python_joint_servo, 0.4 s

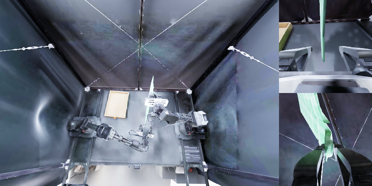R joints 6 4 -38 -59 99 -103, 148 -88 508, 83 23 -51, -8 95 30, 11. L joints -21 45 -27 66 92 -113, 7 -74 152, 92 -17 -37, -17 -99 3, 62. Camera -213 11 1245, 44 -2 -90, 2 -100 3
right.servo_j([0.097, 0.072, -0.662, -1.026, 1.727, -1.794])
right.gripper.move(0.011)
left.servo_j([-0.361, 0.786, -0.471, 1.157, 1.611, -1.968])
left.gripper.move(0.062)

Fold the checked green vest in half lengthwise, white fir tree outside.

right.gripper.move(0.000)
left.servo_j([-0.346, 0.797, -0.453, 1.165, 1.594, -1.967])
left.gripper.move(0.022)
